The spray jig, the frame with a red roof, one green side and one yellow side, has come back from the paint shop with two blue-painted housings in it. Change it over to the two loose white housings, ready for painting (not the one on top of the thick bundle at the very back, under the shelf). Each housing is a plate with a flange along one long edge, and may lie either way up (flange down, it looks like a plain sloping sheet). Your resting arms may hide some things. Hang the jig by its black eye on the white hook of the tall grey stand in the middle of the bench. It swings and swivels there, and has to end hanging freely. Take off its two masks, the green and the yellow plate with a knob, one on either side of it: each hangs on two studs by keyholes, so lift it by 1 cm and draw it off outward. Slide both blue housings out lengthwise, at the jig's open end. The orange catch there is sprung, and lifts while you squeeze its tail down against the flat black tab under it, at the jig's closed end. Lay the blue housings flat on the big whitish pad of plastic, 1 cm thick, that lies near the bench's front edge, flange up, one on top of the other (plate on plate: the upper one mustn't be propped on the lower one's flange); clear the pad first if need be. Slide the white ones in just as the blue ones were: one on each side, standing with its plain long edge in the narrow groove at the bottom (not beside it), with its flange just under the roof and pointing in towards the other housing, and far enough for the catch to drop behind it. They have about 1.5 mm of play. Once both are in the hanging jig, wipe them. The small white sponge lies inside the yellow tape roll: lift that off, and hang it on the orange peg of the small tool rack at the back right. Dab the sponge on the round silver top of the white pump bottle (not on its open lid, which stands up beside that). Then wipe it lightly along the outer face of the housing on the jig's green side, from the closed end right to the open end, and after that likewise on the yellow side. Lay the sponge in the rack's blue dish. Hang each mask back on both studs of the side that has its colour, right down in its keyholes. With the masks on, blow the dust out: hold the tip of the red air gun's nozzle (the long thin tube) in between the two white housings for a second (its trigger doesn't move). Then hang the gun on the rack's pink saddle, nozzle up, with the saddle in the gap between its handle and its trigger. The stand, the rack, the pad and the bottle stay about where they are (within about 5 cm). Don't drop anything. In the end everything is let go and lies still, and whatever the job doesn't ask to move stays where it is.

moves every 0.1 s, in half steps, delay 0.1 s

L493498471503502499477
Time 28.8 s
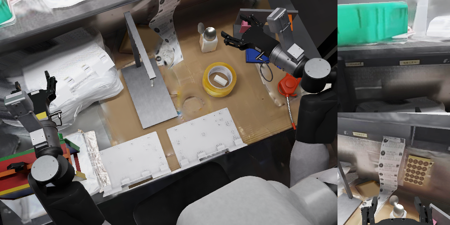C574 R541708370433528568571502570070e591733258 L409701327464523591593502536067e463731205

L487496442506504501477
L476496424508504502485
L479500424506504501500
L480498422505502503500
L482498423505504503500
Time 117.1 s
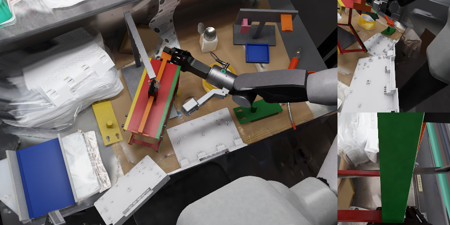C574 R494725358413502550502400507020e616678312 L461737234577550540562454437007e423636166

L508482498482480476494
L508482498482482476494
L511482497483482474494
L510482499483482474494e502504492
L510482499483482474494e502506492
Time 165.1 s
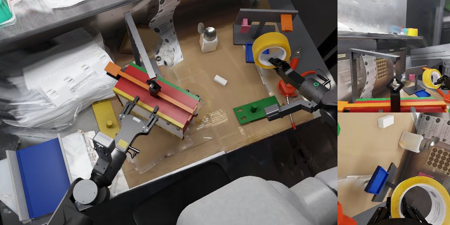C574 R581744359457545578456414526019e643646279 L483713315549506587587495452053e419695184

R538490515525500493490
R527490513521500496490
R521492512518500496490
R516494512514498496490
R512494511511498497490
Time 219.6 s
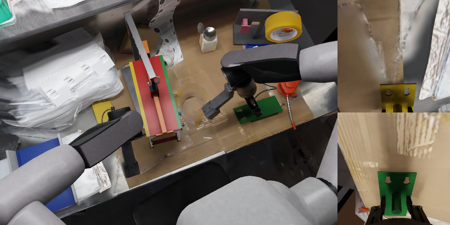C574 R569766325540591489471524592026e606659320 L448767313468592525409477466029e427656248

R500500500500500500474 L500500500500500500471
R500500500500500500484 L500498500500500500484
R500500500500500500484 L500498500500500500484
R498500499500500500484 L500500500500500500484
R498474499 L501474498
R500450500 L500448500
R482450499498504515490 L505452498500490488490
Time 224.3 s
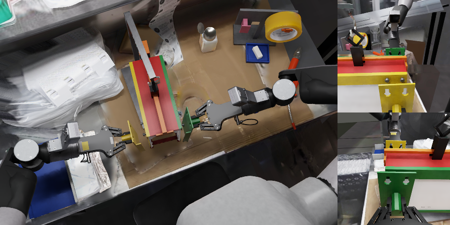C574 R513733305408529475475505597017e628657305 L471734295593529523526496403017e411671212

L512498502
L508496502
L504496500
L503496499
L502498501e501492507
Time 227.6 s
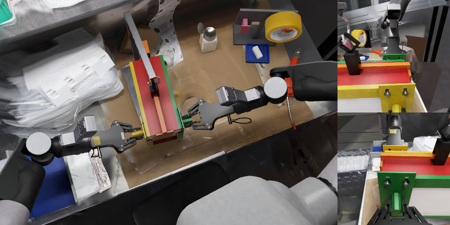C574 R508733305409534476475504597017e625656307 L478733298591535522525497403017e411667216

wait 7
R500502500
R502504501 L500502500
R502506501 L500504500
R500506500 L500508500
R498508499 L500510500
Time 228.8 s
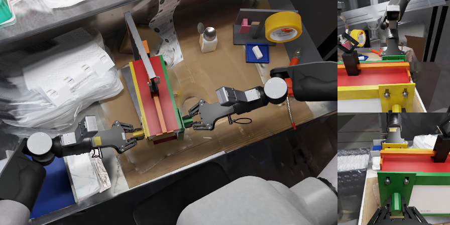C574 R508734305410535475475504597017e625656308 L478734298591535522525497403017e411667216

R498508499 L500510500
R498508499 L499510502
R498506499 L500512500
R498506503504500500490 L499512506503500502490
R497506510508500502490 L497510510506500501490
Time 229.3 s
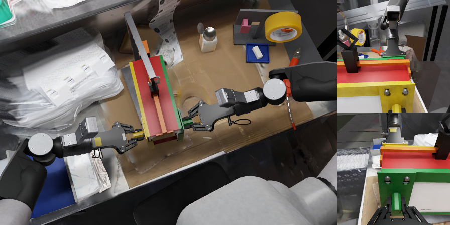C574 R508736306409535476475502597017e623657309 L478736298591535522524499403017e411668217

R498504508 L498506508
R498504508503500502490 L498506508504500500490
R497504510506500501490 L498506512506500501490
R496504507 L499506511
R496504507503500502490 L499506511506500501490
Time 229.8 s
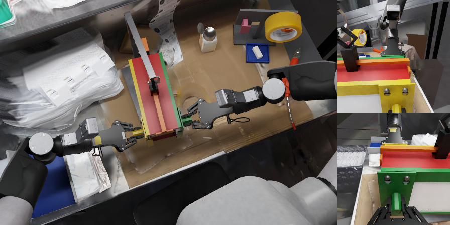C574 R507737308409535478476498597017e622657310 L477737300591535524524502403017e412669218

R497506510505500503490 L499508511508500502490
R498506508 L498506508
L498504503
hold
hold
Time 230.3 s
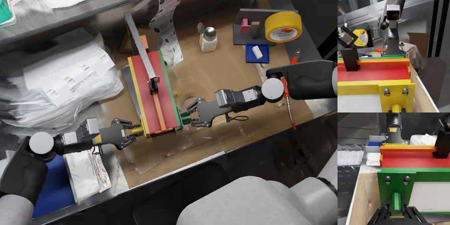C574 R507738309409535478475496597017e621657311 L477738301590535525524506403017e412670219

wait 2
R500500500502500501540 L502500501500500500526
R500500500502500501540 L500500500500500500526
R500500500500500500540 L500500500500500500521
R500500500500500500528 L500500500500500500505
R500500500500500500514
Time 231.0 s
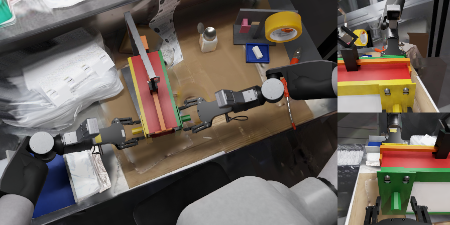C574 R507738309409534479476495597064e621657311 L477738301590535525524506403041e412670219

R500500500500500500506
hold
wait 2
R528490507 L473492491
R555482513 L446482486
R548482516 L444482493
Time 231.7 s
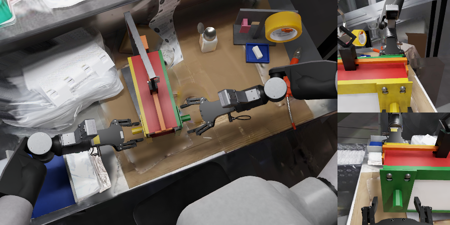C574 R512737309409535477474496597069e625657307 L473737299591535523523505403041e411669216

R543498525508498491500 L451482481502484501500
R549516530516492479500 L450482462500470500500
R535510531513496485500 L462488462500476500500
R538508531513496485500 L464486461500476500500
R551518531516492479500 L456482459500470500500
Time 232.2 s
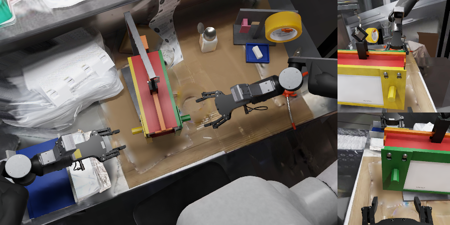C574 R524740314416549476468491594069e634660297 L462734293585535540540506409041e409666201

R537510532512498486500 L462486465501474498500
R540508532513498485500 L486492485501490498500
R554514531516492477500 L499496497
R536504530512496486500
R538504531512496486500
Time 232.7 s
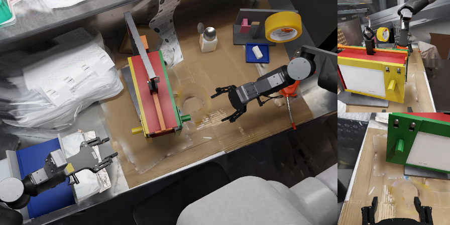C574 R536744321427565479461486591069e640665290 L457732288580535549550506414041e410664190

R555514529516494477500
R540506527512496484500
R539502524511496485500
R557510530515492478500
R541506525512496484500
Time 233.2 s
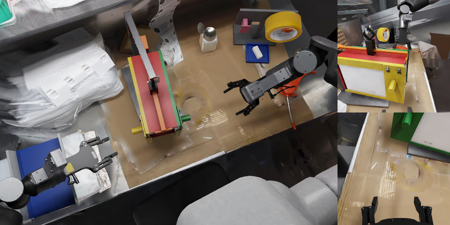C574 R549749327443580483452484586069e641668286 L457732289580535549550506414041e410664190

R542506524512496484500
R557512525513494477500
R544508520510496483500
R546508519510496483500
R560512525513492477500
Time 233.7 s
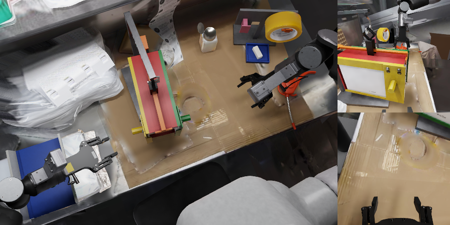C574 R563752333460591490444485581069e642670284 L457732289580535549550506414041e410664190

R545508518510494483500
R546508519508496482500
R561512523511494476500
R547508518510496483500
R547508518510494483500
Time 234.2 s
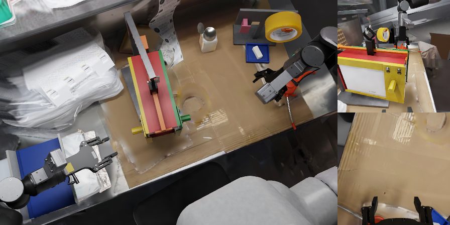C574 R575754338476597496438487577069e643670283 L457732289580535549550506414041e410664190

R559512522511492476500
R547508515508494482500
R547508515508496482500
R552508518509494480500
R547508515508494482500e502488501
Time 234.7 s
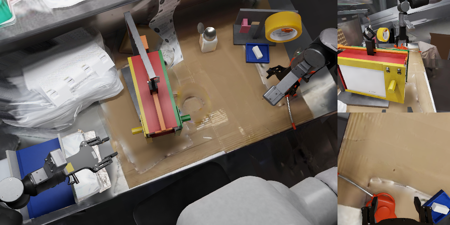C574 R589756344496600505431493572069e643670282 L457732289580535549550506414041e410664190

R527506509503498490500e501486503
R525506505503498490500
R527504506503498490500
R524502507503498490500
R519504506504498493500
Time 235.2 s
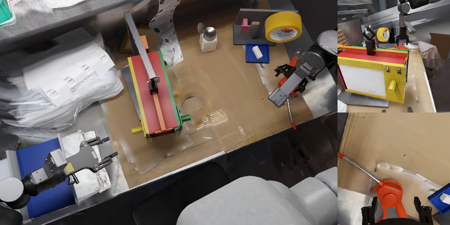C574 R595757346503600508429497570069e643669282 L457732289580535549550506414041e410664190

R516504504503498495500
R514502503503498495500
R514502503501498494500
R512502502501500494500e500490504
R513502505503498495500
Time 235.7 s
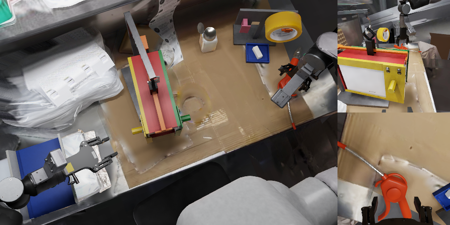C574 R599758347509599511428499569069e643668282 L457732289580535549550506414041e410664190

R510502503
hold
hold
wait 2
R502516501
R501532503500498500500
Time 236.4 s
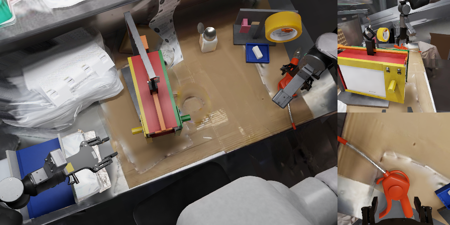C574 R600760348509599512427498568069e643667283 L457732289580535549550506414041e410664190

R504526498
R505520498
R503522502
R506526501
R504522500
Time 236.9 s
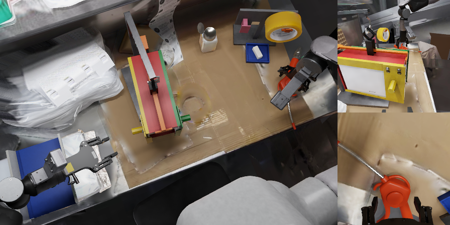C574 R600766349509599512426498568069e642666285 L457732289580535549550506414041e410664190

R504518498
R504512498
R504512498
R503512499
R503514499
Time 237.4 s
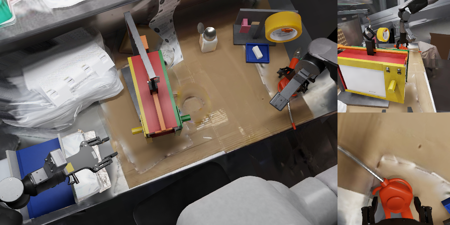C574 R601768349509599512426498567069e641665287 L457732289580535549550506414041e410664190

R503514499
R501510498
R501504498
hold
hold
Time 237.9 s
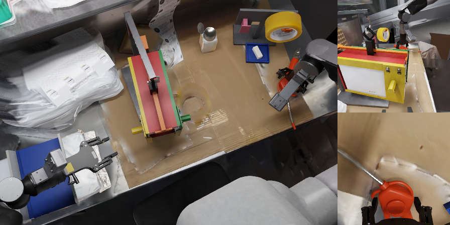C574 R601770349509599512426499568070e641665288 L457732289580535549550506414041e410664190

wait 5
R501502498498500499460
R501502498500500500460
R498498499502500501460
R498498499500500500460
R498498499500500500460
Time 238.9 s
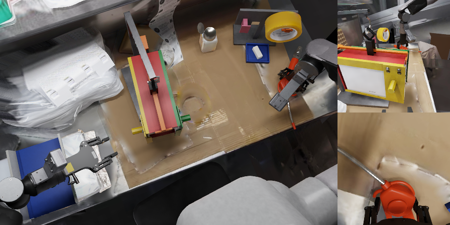C574 R601770348510599512427500568060e641666286 L457732289580535549550506414041e410664190

R499472502
R499448502
R473420499508510514490
R453408485513520526490
R438406479515526529490
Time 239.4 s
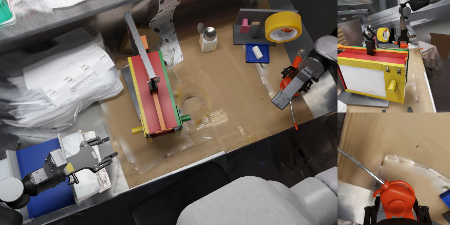C574 R597755344502599513434492575060e644669279 L457732289580535549550506414041e410664190

R431408479514526528490
R415416484515524527490
R406422491516524525490e502494492
R412438496514518520490e499480513
R430456502510512510490
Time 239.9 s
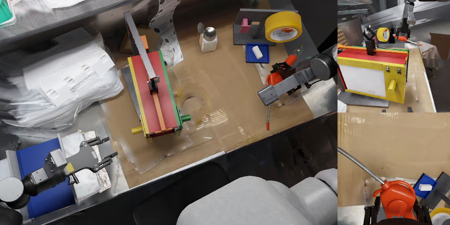C574 R577738340487596524456472585060e646673272 L457732289580535549550506414041e410664190

R433464501508512509490
R453472506508506507490
R453474510508506507490
R441470519508510509490
R428464521510510510490
